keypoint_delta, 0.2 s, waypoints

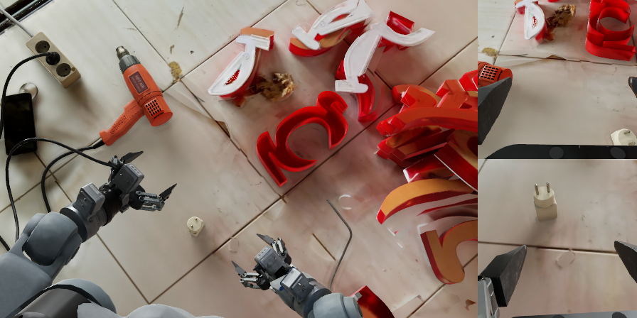R 16 1336 162, -56 64 53, 68 -1 73, 82. L -169 1219 321, 56 57 60, 72 2 -69, 101. Camera 1451, 0 96 27, 100 0 0

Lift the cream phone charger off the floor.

R439529543498501468466503480
